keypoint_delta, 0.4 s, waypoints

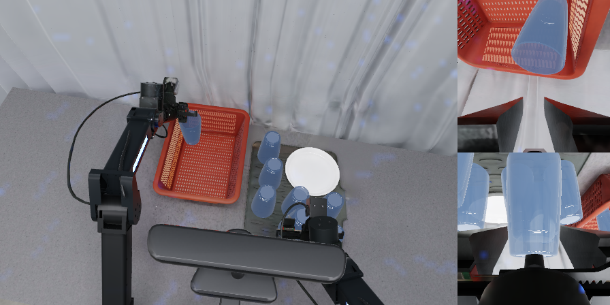R 217 872 287, -8 69 72, -99 -12 2, 63. L -125 855 642, 38 67 63, -92 24 30, 23. Camera 1048, 2 87 50, 100 -2 0

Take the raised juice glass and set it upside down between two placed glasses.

R498531495476489504557507502 L500512515483508495476520496
